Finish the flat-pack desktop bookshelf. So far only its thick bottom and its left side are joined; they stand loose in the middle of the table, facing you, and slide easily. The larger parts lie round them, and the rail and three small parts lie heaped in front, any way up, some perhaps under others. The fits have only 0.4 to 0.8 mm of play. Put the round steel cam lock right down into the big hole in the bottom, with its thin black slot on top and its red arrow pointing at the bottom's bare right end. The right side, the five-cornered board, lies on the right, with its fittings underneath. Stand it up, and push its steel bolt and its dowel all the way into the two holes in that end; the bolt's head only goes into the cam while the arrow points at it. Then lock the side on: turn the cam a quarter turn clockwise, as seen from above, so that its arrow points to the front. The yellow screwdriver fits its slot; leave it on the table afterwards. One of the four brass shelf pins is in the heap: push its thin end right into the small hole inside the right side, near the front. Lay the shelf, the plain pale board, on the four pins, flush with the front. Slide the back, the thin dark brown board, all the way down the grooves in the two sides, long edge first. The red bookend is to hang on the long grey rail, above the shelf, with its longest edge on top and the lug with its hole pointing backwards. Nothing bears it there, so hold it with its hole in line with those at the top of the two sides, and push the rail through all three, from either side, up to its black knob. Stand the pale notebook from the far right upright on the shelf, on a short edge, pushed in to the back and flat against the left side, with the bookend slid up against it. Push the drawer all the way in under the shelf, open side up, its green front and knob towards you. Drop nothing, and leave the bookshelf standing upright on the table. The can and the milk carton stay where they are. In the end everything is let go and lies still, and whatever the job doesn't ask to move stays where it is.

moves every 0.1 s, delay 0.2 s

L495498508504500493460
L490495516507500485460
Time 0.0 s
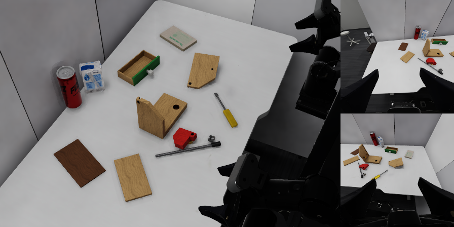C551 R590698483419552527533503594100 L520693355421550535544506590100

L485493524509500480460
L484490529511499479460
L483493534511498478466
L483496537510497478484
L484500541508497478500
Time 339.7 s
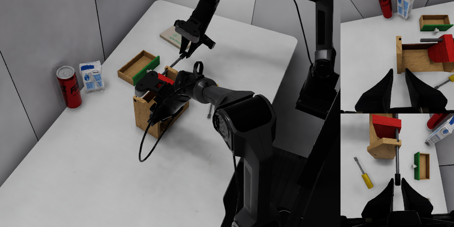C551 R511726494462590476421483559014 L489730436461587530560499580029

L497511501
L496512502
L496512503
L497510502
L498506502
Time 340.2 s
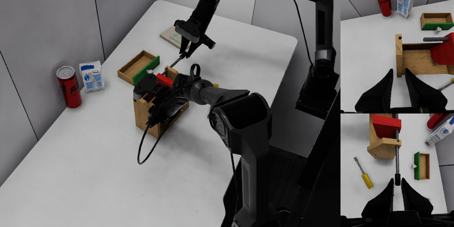C551 R511726494462590476421483559014 L488733437461587530560499580029

L499504502
L499503501
L499503501
L499503501
L500502501
hold
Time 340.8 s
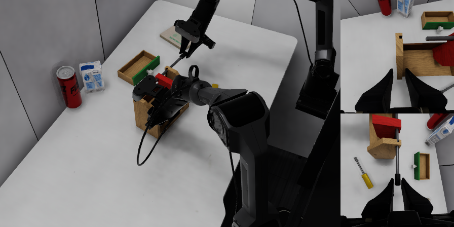C551 R511726494462590476421483559014 L487734438461587530560499580029

hold
hold
L500501499500500500471
L500501499500500500471
L500501499500500500486
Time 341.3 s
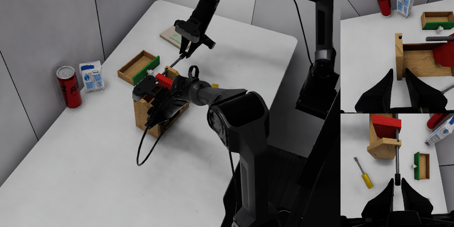C551 R511726494462590476422483559014 L487735438461587531560499580013

L500501499500500500489
R498500497 L501501499500500500489
R496500493 L501501499500500500489
R493499490
R491499487
R491500487
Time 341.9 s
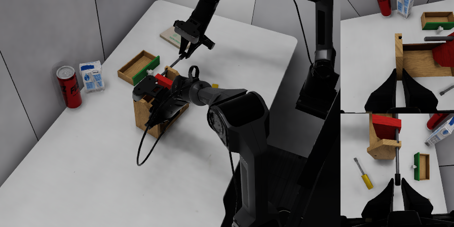C551 R510726492462590477422482560014 L487735438461587531561499580012

R492500489501500500490
R493500491
R496500494
R496500494
R496500494
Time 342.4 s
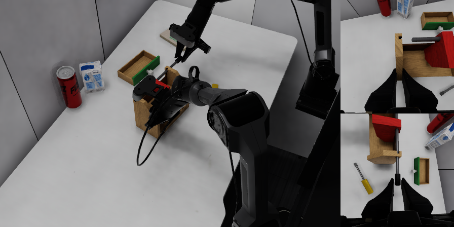C551 R507725488462590478422482559014 L487735438461587531561499579012

R495500493
R495500493
R497500495
R498500497
R499500499
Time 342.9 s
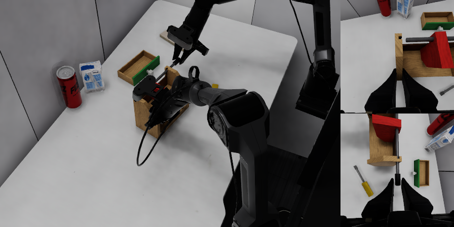C551 R505725486462590478422482559014 L487735438461587531561499579012

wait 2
R498500497501499499490
R496500495
R497500495
R500501497
R501501498
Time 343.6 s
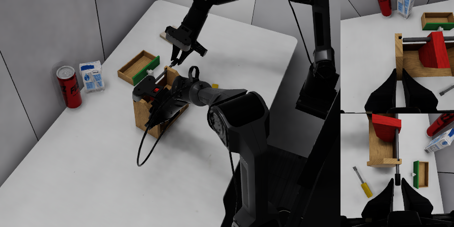C551 R503725485462590479421481558014 L487735438461587531560499580012

R501502498
R501502499
R501502499498500500490
R501502499
R501502499
R501502498497500501490
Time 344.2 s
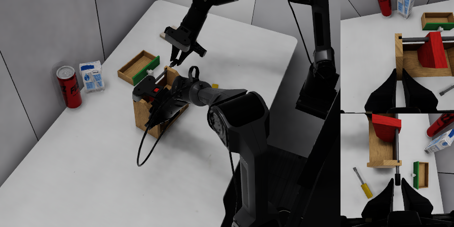C551 R503725485463590478421481558014 L487735438461587531560499580012

R501502498497500501490
R501502498497499501490
R500501499499500500490
R501500499501501499490
R500500499
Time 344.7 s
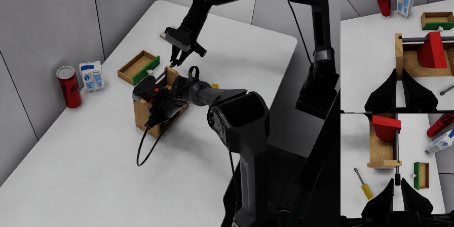C551 R503725485462589476421482559014 L487735438461587531561499580012

hold
R500500499501499499490
hold
hold
hold
hold
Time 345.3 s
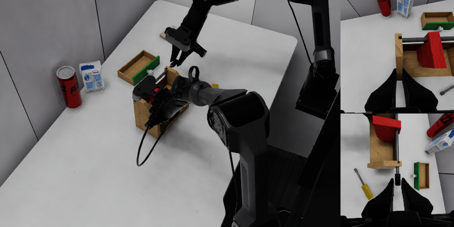C551 R503725484462590477421482559014 L487735438461587531561499580012

hold
hold
hold
R499500498500500500490
R497500495
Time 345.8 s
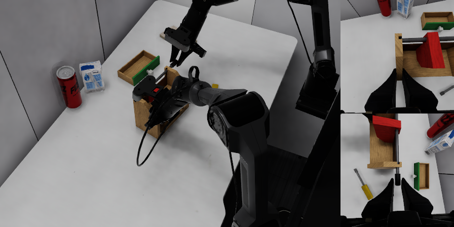C551 R503725484462590477421482559014 L487735438461587531561499580012

R497500495
R496500494
R495501492
R495501492
R494501490498501500490
R494500491
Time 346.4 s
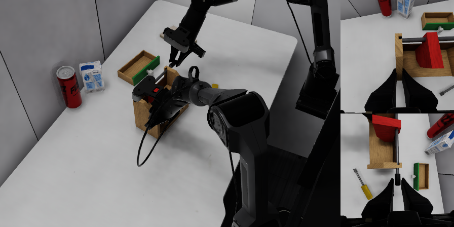C551 R502725483463590477421482559014 L487735438460587531560499580012

R496500494
R497500496
R498500497
R498500497
R498500497
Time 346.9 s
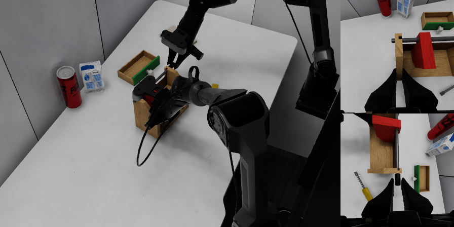C551 R501725481463590477421483559014 L487735438460587531561499580012

R498500498
R499500498
R499500498
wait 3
R499500499500500501515 L500500500500500500519
R499500499500500501515 L500500500500500500519
R500500499500500500511 L499500501500499500513
R501498502 L495496502
R502497503 L495495502
R502498503 L495494503
R502498503 L496495502
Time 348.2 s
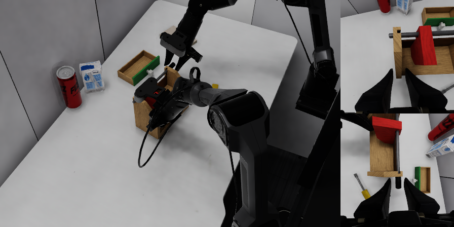C551 R500726480463590476421483559027 L488736437461587530561500579029

R502498502 L496497501
R502498501 L497498500
R501498501 L498499500
R501499501
hold
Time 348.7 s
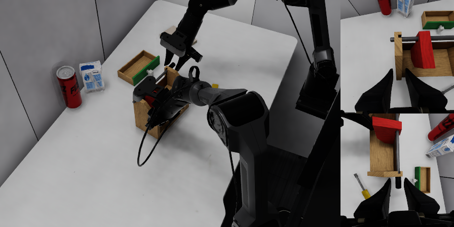C551 R500726480463590476421483559027 L487735438461587530560499580029

hold
hold
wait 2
R505489505
R510479510
R510479510500506500500
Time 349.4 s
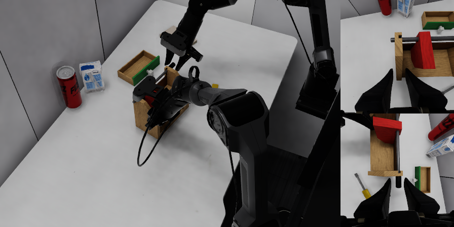C551 R500725480463590476421483559027 L487735438461587530560499580029

R508484507499512499500
R505491504498518499500
R504497503497522498500
R501497502497523498500
R498496502497524499500
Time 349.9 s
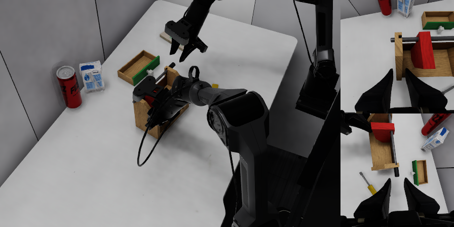C551 R505719484462590481432486572027 L487735438461587530560499580029

R496493502497524500500
R495492502497524500500
R492491503497524500500
R489490503498524500500
R484487503498523500500 L504489497
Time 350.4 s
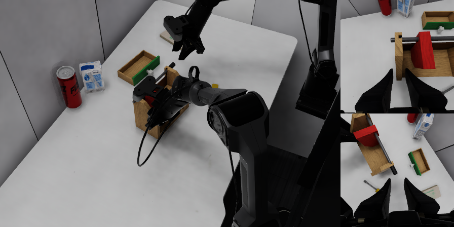C551 R505717485460591491460491591027 L487735438461587530560499580029

R483489503497523499500 L508479494500502500500
R479493504497523498500 L510470488501503501500
R476495504497524497500 L512467485502505501500
R472501506497524497500 L510475475503511502500
R470505507497523497500 L508483466504517503500
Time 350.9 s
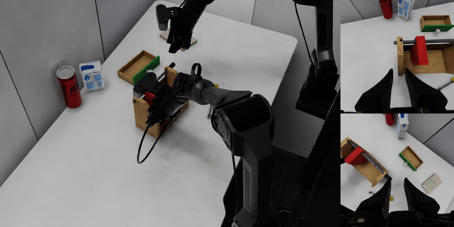C551 R497711488460591503493494600027 L488727435460586532561499579029

R471517510497523498500 L505490463506520504500
R473526512497523498500 L502493466508522506500
R479535513497523498500 L501496472508520506500
R487527508498515498500 L500496482507515505500
R490529509498515498500 L500497484506512505500
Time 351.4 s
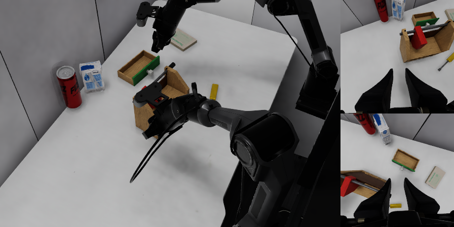C551 R487717492465593512526498597027 L490723419467583546579498561029

R492518506499509500500 L499497488506509504500
R494513504500507500500 L499497491504507504500
R495522507500510500500 L498498487505509504500
R495530510499513500500 L498500481505511504500
R495534510498514500500 L500501479505514504500
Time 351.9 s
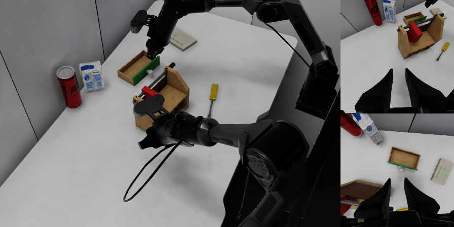C551 R485725494470594515540498592027 L490723414471578555587497549029

R496526507499509500500 L503500488504510503500
R497522506500508500500 L505499492504508502500
R498520505500507501500 L506499492504508501500
R498520505500507501500 L505499491503508501500
R498520504500506501500 L505498492503507501500
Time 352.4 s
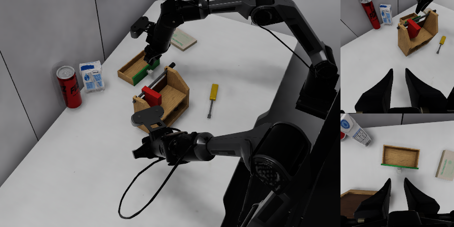C551 R485734497473595518553499585027 L489724407476575562593499537029

R498518504500505500500 L505498494503505500500
R498516504500504500500 L505499495503505500500
R498514503500503500500 L505499496503504500500
R498514503500503501500 L505499496503504500500
R498514503500503501500 L505499496503504500500
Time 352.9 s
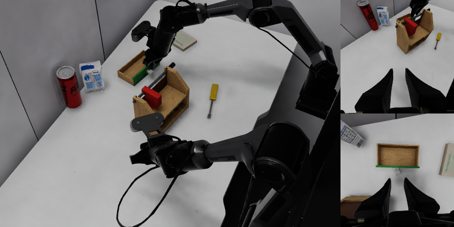C551 R486739499475595519560500580027 L488723404479573565595500531029

R498512503 L505499497502503499500
R498509502 L505500499502502499500
R498507501 L505500501
R498506500 L505500501
R498506500 L505500501
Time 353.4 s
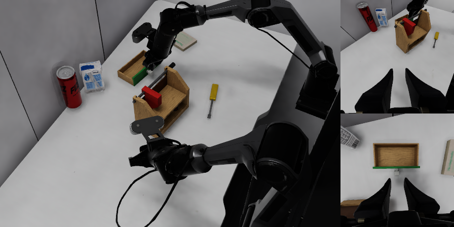C551 R486741499475595519562500578027 L489723402480572567596501528029

R498506500 L505500501
R498505500 L504500501
R499503500 L502499501
hold
hold
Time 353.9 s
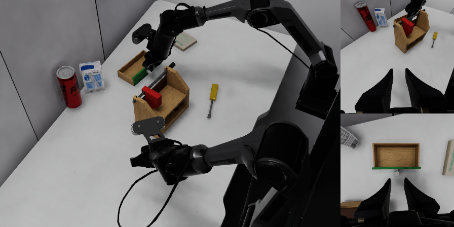C551 R486743500475595520562500579027 L490724403481571568596499527029

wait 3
R498508501
R496514503
R495516503
R495514504
R494510504
